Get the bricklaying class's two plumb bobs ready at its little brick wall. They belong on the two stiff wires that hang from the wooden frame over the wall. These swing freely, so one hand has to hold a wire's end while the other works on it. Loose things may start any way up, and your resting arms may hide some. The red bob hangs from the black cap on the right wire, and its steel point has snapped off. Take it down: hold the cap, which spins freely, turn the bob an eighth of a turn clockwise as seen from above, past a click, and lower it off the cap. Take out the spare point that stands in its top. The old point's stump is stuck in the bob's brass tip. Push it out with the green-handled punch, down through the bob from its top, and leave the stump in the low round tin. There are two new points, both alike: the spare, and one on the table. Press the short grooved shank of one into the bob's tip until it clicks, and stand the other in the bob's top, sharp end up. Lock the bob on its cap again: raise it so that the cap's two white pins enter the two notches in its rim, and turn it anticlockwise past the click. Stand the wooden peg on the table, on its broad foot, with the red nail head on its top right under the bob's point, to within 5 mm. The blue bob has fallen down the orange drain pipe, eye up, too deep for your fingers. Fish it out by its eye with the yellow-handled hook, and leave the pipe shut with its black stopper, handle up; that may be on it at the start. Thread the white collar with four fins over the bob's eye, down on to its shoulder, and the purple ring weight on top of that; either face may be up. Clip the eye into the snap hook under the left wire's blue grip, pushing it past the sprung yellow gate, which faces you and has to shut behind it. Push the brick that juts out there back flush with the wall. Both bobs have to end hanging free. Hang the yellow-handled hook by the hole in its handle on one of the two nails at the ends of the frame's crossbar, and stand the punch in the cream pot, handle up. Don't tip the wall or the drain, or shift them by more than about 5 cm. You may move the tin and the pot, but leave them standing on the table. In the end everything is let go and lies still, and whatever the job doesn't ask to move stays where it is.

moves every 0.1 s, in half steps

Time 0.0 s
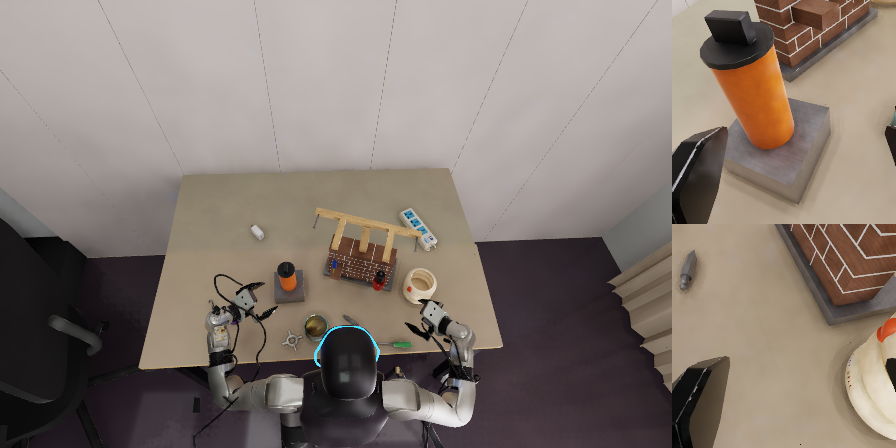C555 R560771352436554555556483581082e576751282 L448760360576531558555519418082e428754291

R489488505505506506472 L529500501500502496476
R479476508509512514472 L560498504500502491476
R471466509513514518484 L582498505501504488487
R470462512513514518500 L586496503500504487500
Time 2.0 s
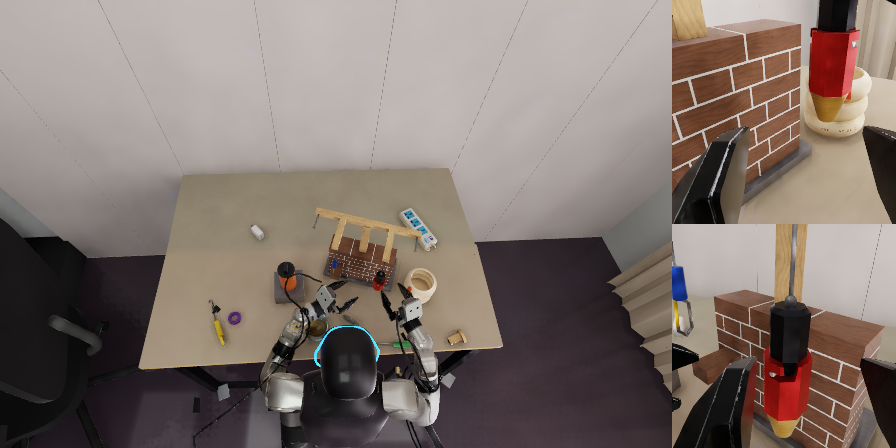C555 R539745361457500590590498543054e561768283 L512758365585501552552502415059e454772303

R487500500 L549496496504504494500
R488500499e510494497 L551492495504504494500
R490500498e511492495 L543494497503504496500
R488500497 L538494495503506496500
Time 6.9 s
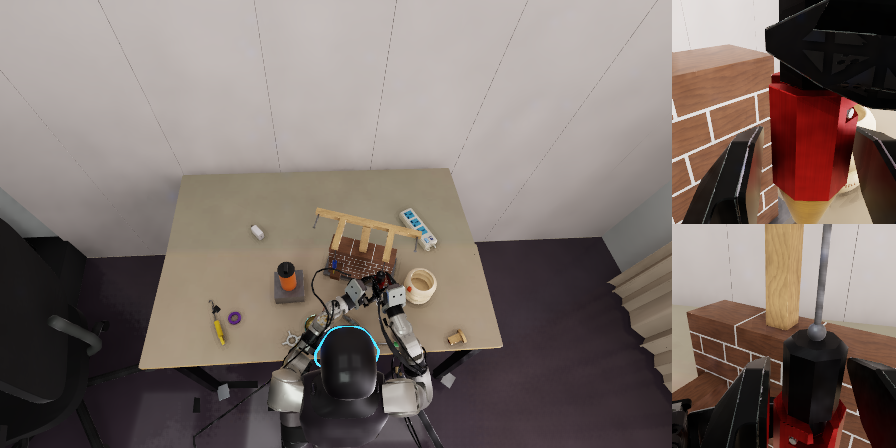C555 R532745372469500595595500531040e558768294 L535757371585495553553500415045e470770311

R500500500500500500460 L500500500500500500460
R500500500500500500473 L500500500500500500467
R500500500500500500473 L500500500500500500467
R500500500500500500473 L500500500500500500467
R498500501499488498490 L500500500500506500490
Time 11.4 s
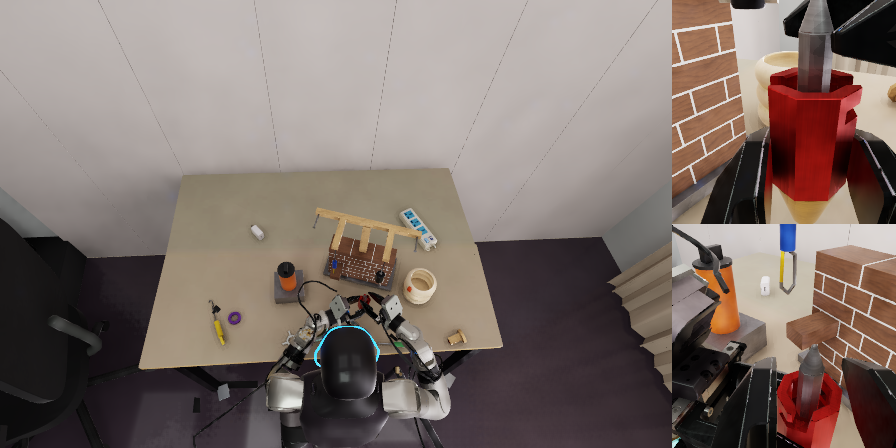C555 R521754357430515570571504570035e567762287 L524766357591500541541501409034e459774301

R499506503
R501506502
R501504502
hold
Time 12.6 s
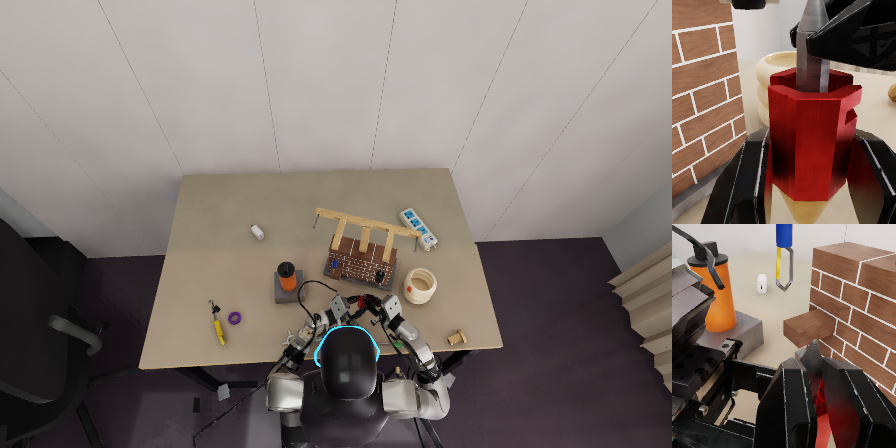C555 R521754358431516571572503569012e567763288 L523766358591500541541501409034e459774301

R500500500500500500488
R500468500
R503434501
R514428493493498495490
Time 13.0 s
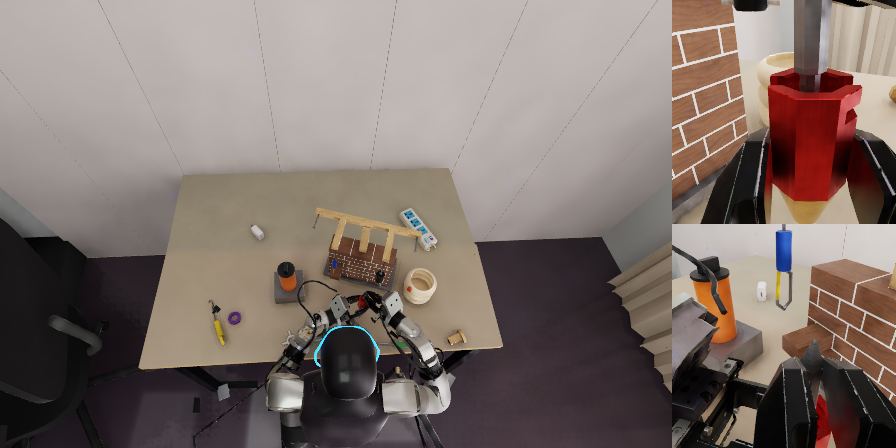C555 R521747358431516571572502570012e569760292 L523766358591500542542501409034e459774301

R528446489485496487490
R541484485476494478490
R550506485472494474490
R554524483468496471490
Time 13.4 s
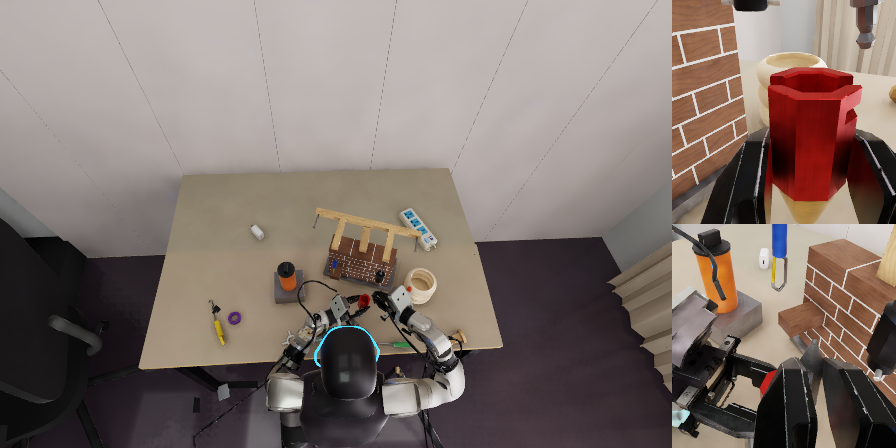C555 R528745355432536564569501572012e575750296 L523766358591500542542501409034e459774301

R555528485471498472490
R556534486471498472490
R557536490472500469490e523438482
R557544495473502467490
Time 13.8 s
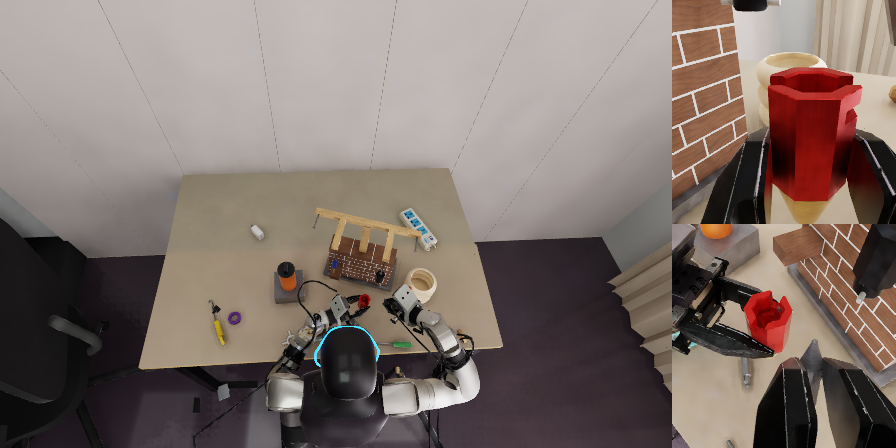C555 R537752352440560553567500574012e580739294 L523766358591500542542501409034e459774301

R552546493474502468490
R549548496474502470490
R550550498474502468490
R547552502475502466490
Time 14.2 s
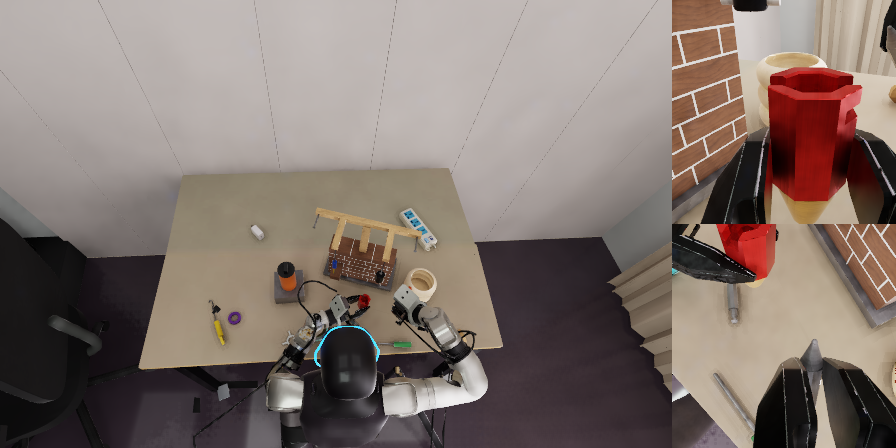C555 R544760350453579541565500576012e581731295 L523766358591500542542501409034e459774301

R545556501472502465490
R542562500472504465490
R544566499469504464490
R538566501469504464490
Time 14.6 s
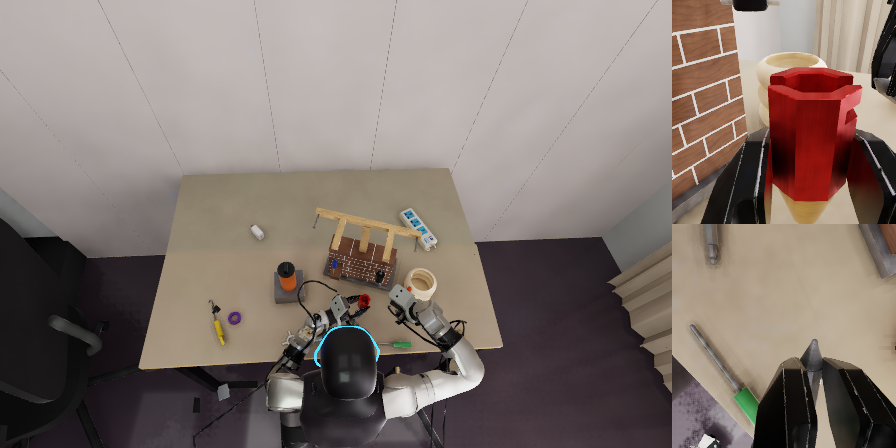C555 R548770350470592526563499578012e579729303 L523766358591500542542501409034e459774301

R536564505470504461490
R532564507470504461490
R529560510472504460490
R523556516472502460490
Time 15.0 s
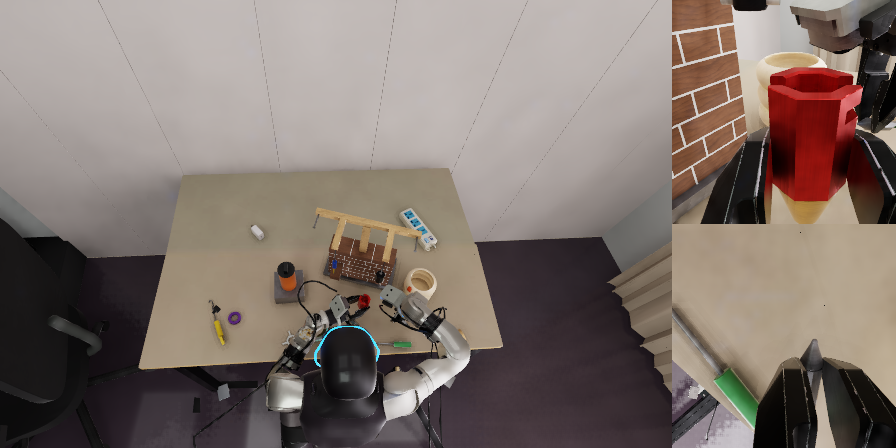C555 R550781351490599508561499580012e572730314 L523766358591500542542501409034e459774301

R518554520472502460490
R517548521477504467490
R518540518483504473490
R514528520490504478490
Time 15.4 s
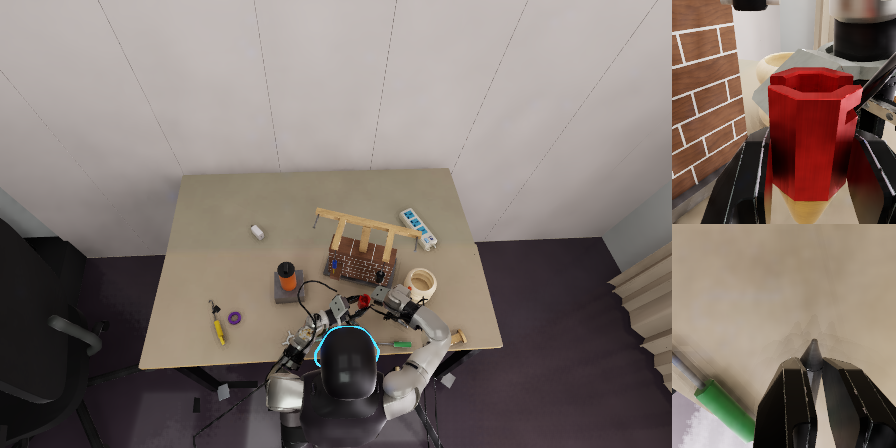C555 R550790353508599492559501581012e563732323 L523766358591500542542501409034e459774301

R510516520495504485490
R510512517500504491490
R511508514504504494490
R507508514e494496505
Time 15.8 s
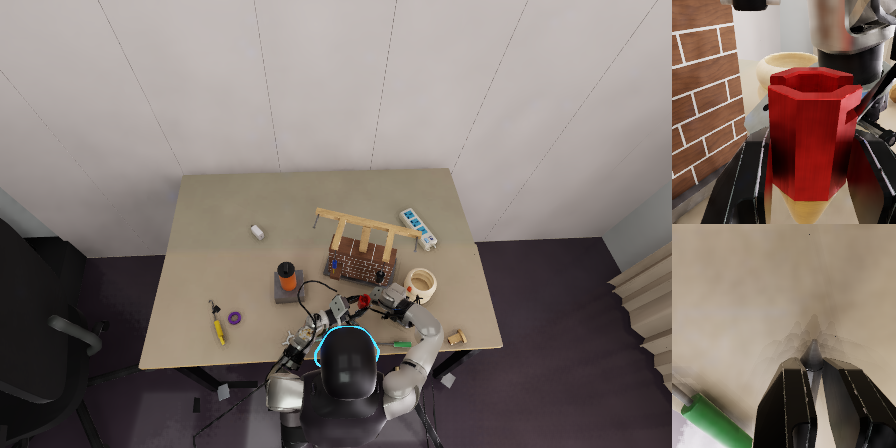C555 R551794354513599490559501581012e559734326 L523766358591500542542501409034e459774301

R506508513e494496505
R502510508
R501508511
R503504510
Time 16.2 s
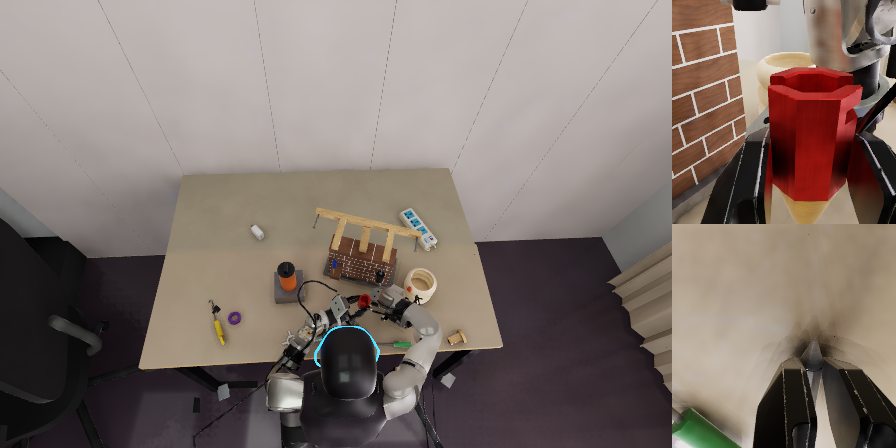C555 R551796354513599490559500581013e559734326 L523766358591500542542501409034e459774301

R503498512
R505498511
R504496509
R504496509
